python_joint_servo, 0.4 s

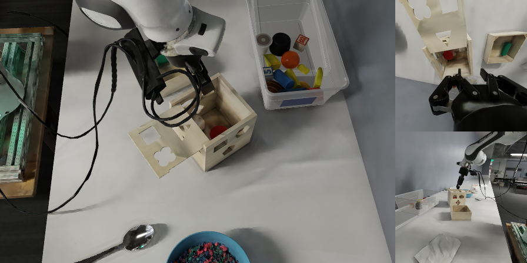R joints -4 0 -14 -125 16 137 -50, 572 -154 181, 27 11 -96, -37 93 0, 61. Camera 533 -614 842, 3 45 -89, 100 -7 0
arm.servo_j([-0.075, -0.005, -0.243, -2.179, 0.284, 2.399, -0.868])
arm.gripper.move(0.061)

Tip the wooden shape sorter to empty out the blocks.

arm.servo_j([-0.079, 0.111, -0.232, -2.208, 0.518, 2.511, -1.230])
arm.gripper.move(0.060)
